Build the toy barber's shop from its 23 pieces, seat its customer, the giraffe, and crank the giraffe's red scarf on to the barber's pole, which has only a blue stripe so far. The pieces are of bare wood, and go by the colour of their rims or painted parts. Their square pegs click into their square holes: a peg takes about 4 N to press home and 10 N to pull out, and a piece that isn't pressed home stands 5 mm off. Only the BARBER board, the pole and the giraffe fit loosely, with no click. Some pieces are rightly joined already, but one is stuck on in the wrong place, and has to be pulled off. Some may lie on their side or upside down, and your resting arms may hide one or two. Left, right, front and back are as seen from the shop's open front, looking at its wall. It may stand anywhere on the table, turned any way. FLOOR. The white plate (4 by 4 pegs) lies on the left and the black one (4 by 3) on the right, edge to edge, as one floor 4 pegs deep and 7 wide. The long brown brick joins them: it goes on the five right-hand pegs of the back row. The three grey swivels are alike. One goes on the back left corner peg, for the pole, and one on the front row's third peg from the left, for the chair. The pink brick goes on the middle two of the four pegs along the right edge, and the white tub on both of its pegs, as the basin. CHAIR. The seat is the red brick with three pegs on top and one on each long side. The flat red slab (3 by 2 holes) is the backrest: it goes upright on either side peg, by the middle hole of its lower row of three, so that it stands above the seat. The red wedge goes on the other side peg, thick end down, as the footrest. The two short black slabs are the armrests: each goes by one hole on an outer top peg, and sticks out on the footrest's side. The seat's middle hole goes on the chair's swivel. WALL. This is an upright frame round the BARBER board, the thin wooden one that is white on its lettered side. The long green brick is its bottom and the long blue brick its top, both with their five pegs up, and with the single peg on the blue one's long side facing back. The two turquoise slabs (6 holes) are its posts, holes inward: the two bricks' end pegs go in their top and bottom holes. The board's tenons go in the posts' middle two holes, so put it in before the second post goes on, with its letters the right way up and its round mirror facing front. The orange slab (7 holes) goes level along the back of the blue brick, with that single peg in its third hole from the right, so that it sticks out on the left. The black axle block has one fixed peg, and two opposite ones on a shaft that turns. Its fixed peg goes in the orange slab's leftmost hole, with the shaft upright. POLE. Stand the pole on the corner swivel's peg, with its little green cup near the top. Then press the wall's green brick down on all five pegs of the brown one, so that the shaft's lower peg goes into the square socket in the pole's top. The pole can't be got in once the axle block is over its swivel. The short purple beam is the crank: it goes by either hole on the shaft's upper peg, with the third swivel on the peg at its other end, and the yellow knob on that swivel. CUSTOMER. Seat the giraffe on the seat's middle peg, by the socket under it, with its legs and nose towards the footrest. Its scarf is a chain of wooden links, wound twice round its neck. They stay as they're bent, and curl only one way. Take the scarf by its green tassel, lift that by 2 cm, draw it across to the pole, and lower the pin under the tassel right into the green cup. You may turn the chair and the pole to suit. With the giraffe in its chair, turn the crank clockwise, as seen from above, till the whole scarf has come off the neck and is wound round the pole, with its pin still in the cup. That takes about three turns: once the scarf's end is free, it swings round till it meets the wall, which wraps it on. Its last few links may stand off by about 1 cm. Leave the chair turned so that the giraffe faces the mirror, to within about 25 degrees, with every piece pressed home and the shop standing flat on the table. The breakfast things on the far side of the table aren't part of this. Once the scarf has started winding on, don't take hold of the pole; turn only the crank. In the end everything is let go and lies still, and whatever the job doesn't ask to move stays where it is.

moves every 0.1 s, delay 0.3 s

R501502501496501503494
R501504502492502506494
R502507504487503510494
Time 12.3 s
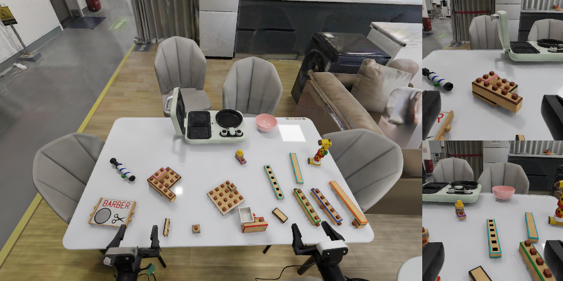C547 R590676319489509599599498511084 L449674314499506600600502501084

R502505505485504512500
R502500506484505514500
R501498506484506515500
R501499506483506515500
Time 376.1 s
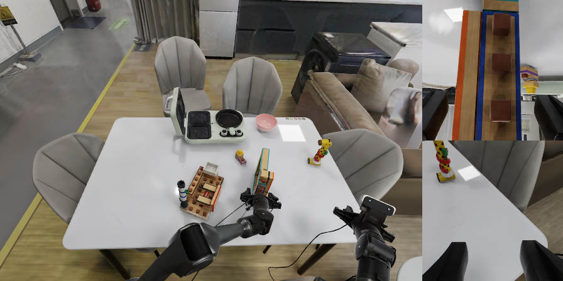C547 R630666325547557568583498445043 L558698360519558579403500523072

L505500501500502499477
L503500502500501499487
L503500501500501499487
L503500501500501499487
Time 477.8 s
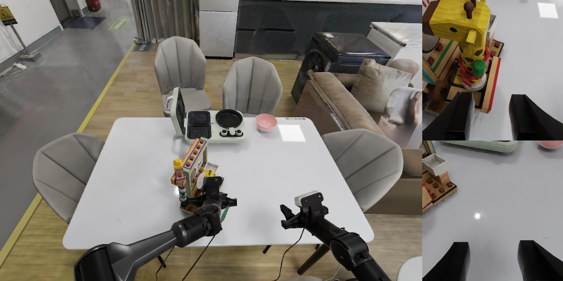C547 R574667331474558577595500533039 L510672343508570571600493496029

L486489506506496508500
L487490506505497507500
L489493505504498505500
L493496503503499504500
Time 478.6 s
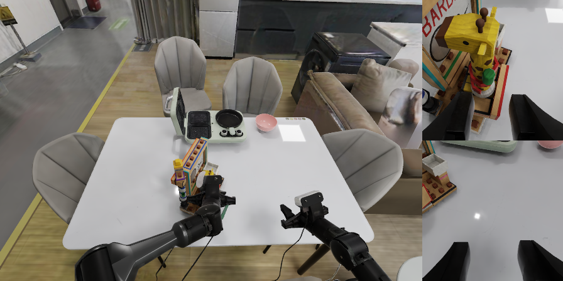C547 R574667331474558577595500532039 L508669345502567574600499498029

hold
L500503502
L499506505499501500500
L499509508
L499512510499502500500
L501515511
L502516511
L502512508
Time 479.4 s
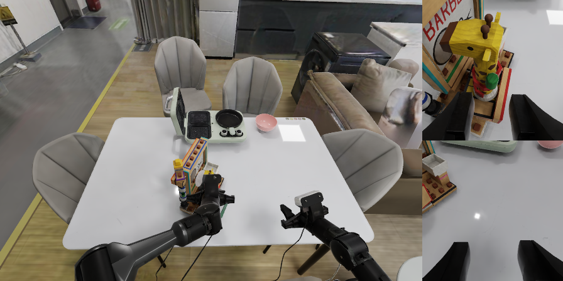C547 R574667331474558577595500532039 L507669346502566575600499499029

L501511507
L501510507
L501511508
L500510506
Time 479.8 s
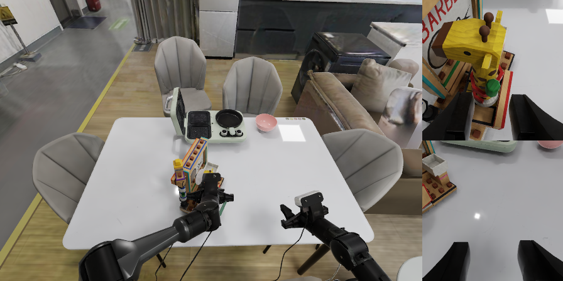C547 R574667331474558577595500532039 L507672349502567575600499498029

L501510505
L501510506
L500509505
L500507503
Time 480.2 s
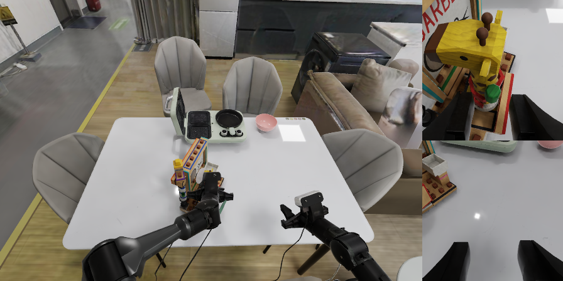C547 R574667331474558577595500532039 L507674351502567575600500497029

L500505501
L500505500499500499480
L500505500499500499480
L500504500500500500492
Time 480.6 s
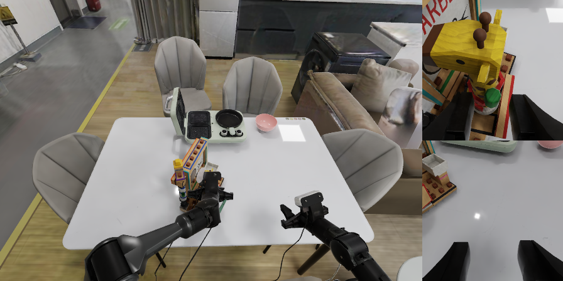C547 R574667331474558577595500532039 L507675352502567575600500497029

L499503500
L499503500
L499503500
L499503500
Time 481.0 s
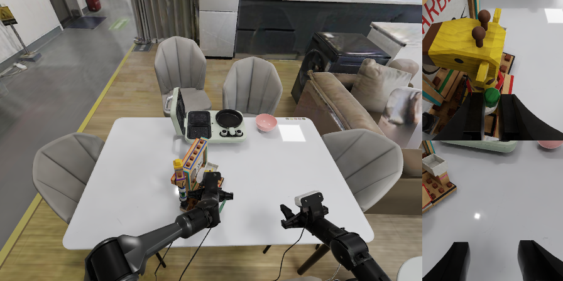C547 R574667331474558577595500532039 L507676352503566575600499496010

L499503500
L499503500
L499502500
L499502499
L499502499
L500502500
L500502500
L499502499
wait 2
L500497499
L500492499
L498489497
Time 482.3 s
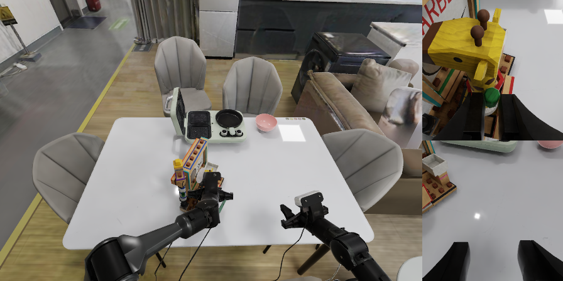C547 R574667331474558577595500532039 L507676353503566575600500496010

L497485495500501499500
L491483493
L486481490501501498500
L481481488
L478481488502502498500
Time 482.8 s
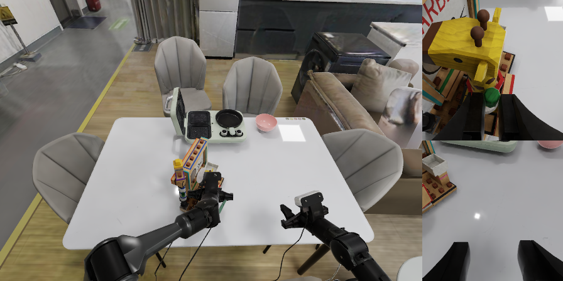C547 R574667331474558577595500532039 L507676352503567574600501495010

L476483488502503498500
L476485488502504498500
L476487489503504497500
L478488491503504497500
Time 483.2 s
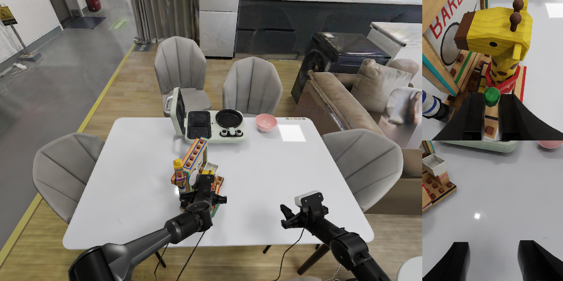C547 R574667331474558577595500532039 L500674348503568573600501495010

L487488495503504497500
L490488497502504497500
L491488499502504497500
L492489499502504497500
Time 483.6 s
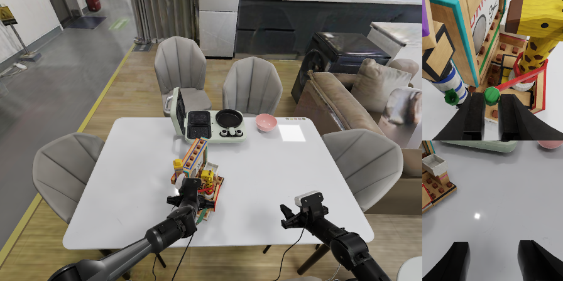C547 R574667331474558577595500532039 L490674343504568573600502493010

L493489501503503497500
L496489502503503496500
L497489502503503496500
L499488502503504496500
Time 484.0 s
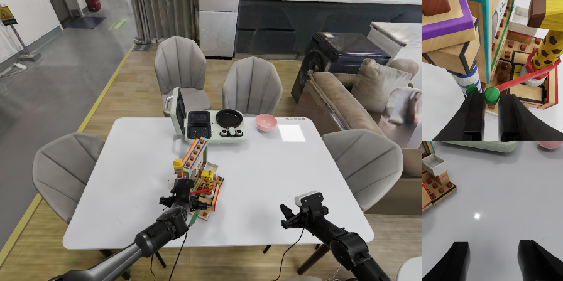C547 R574667331474558577595500532039 L485673342505569572600502491010

L500488503503504496500
L500488504503503496500
L502488504503503496500
L504488503503503496500
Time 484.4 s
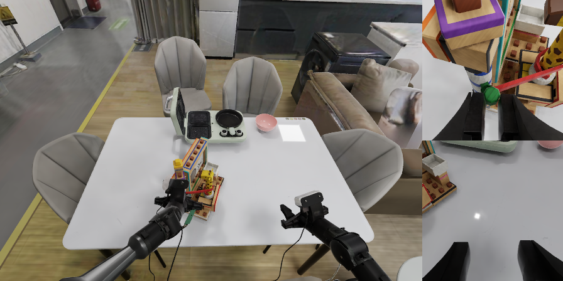C547 R574667331474558577595500532039 L481674342505569572600502490010

L507488503504503496500
L508488503504503496500
L509488503504503495500
L509487503504503496500
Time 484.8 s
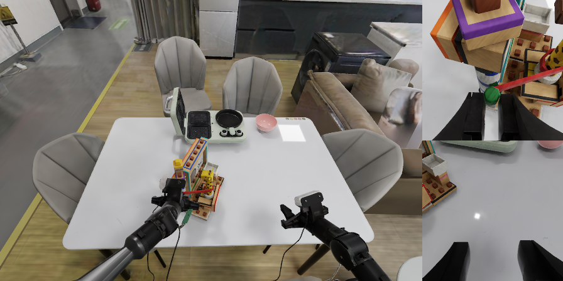C547 R574667331474558577595500532039 L479674342506569572599503490010

L508488503503502496500
L506491502502501497500
L505492502502501497500
L504494502
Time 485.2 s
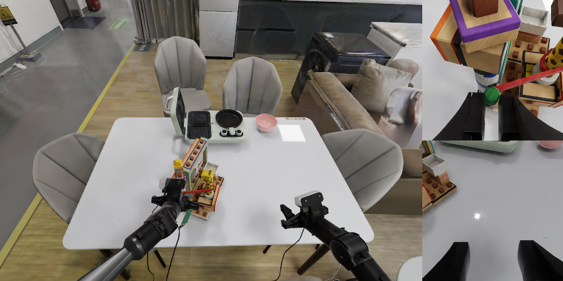C547 R574667331474558577595500532039 L480673343507568573599502489010

L503497501
hold
hold
hold
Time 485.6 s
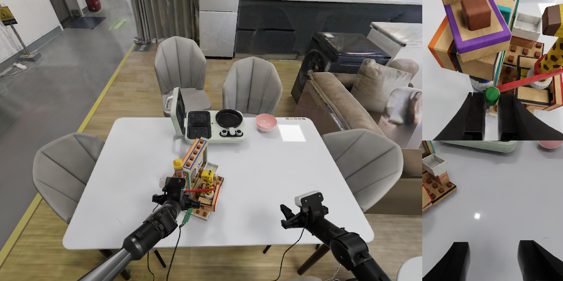C547 R574667331474558577595500532039 L481671343509567574599500488009

L499502502
L499503505
L499503507
L499504507
L500505505
L501505503
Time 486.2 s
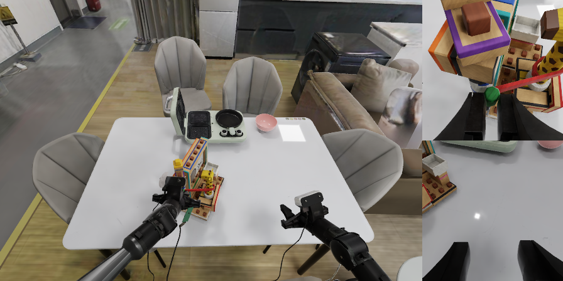C547 R574667331474558577595500532039 L481670344510566575599499488008

L501505502
L501504501
L501504501
L501504501
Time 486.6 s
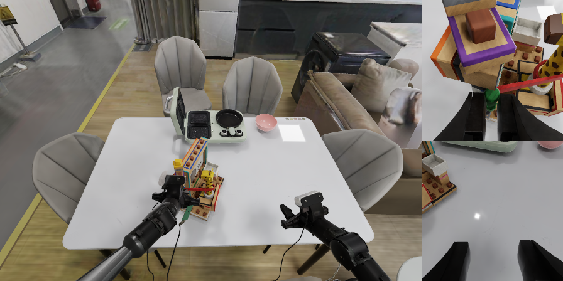C547 R574667331474558577595500532039 L481671345510566575599499488008

L501504501
L501502501
hold
hold
hold
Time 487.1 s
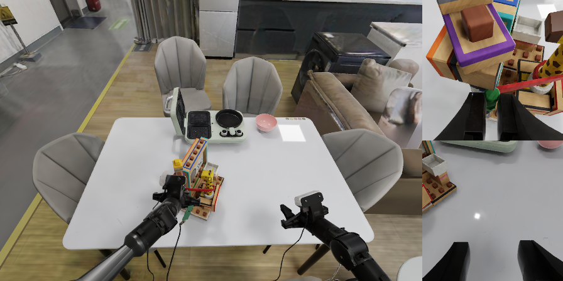C547 R574667331474558577595500532039 L481671345510567574599499487008

hold
L500502500
L500503500
L500505500
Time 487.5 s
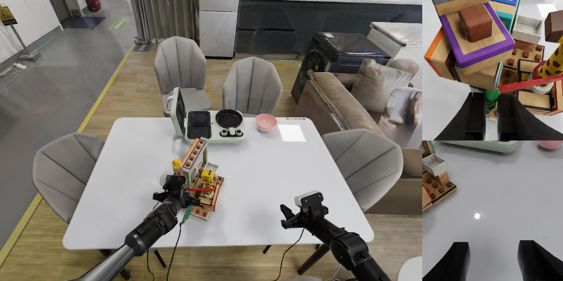C547 R574667331474558577595500532039 L481672345510567574599499487008

L499507500
L499510499
L498512499
L497510499
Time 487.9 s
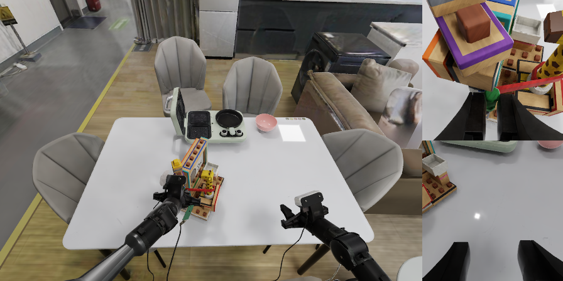C547 R574667331474558577595500532039 L481672346510566574599499487008

L497511499
L497513498
L496515498498500502500
L496515498497499502500
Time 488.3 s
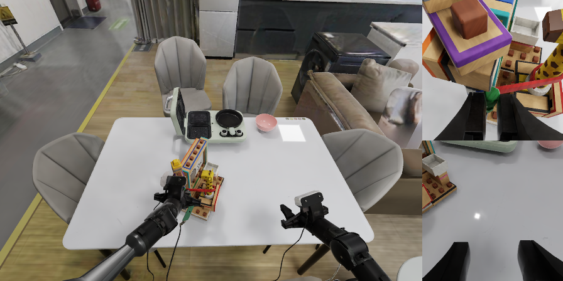C547 R574667331474558577595500532039 L482673346512565575599498487008

L496513497497499502500
L496511497498499502500
L495509497
L495509498
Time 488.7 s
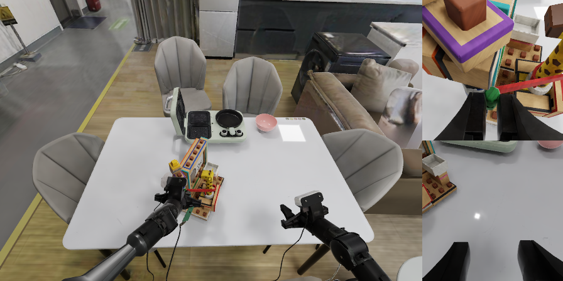C547 R574667331474558577595500532039 L482675346512566575599497487008

L495508498498500503500
L495508497498499503500
L496508497
L496507498
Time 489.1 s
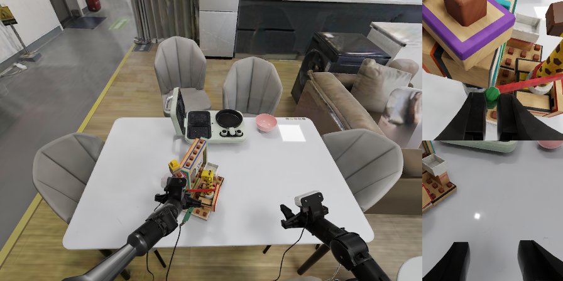C547 R574667331474558577595500532039 L482675346512565575599497487008

L496507498
L496506498
L496499498
L497491498
L494492496
